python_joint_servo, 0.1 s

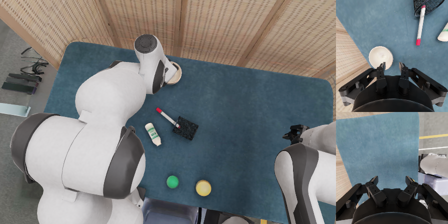R joints 0 -41 1 -154 1 113 45, 330 -243 312, 0 0 -100, -100 -1 0, 85. L joints -5 11 5 -136 -11 156 77, 541 248 124, 15 -6 -99, -91 38 -16, 43. Camera 159 97 1021, 25 8 -96, 30 -96 0
right.servo_j([-0.001, -0.710, 0.018, -2.689, 0.017, 1.977, 0.782])
right.gripper.move(0.085)
left.servo_j([-0.080, 0.199, 0.079, -2.381, -0.184, 2.723, 1.345])
left.gripper.move(0.043)

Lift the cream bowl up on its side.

left.servo_j([-0.074, 0.328, 0.061, -2.342, -0.235, 2.804, 1.384])
left.gripper.move(0.038)
